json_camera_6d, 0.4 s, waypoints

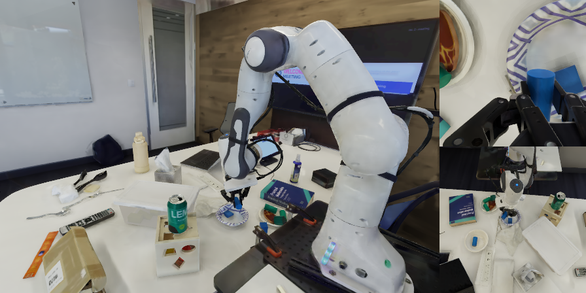R 83 265 990, 16 91 39, -96 23 -13, 29. Camera 650, 4 -94 -34
{"arm": {"position": [0.083, 0.265, 0.990], "rotation": [0.210, 0.359, -0.909, -0.965, 0.228, -0.133], "gripper": 0.029}}

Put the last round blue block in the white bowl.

{"arm": {"position": [0.085, 0.174, 1.139], "rotation": [0.438, 0.305, -0.846, -0.898, 0.191, -0.396], "gripper": 0.000}}
